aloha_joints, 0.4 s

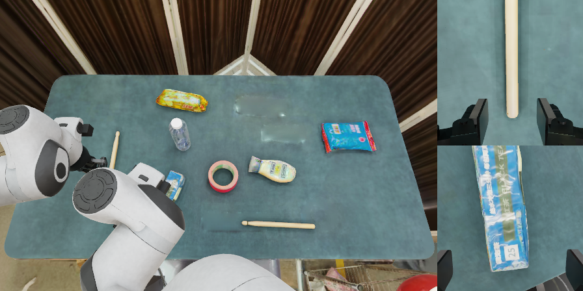R joints 6 3 48 -138 -5 141 38, 285 151 160, 2 0 -100, -41 -91 -1, 85. L joints 16 -5 -2 -153 0 148 -34, 402 353 124, 0 -1 -100, 6 -100 1, 38. Camera 220 -35 847, 37 2 -93, 7 -100 1
[0.284, -0.080, -0.035, -2.671, -0.008, 2.588, -0.594, 0.45, 0.110, 0.052, 0.844, -2.414, -0.082, 2.458, 0.656, 1.00]

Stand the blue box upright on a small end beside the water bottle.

[0.284, -0.080, -0.035, -2.671, -0.008, 2.588, -0.594, 0.45, 0.141, 0.158, 0.837, -2.424, -0.201, 2.522, 0.672, 1.00]
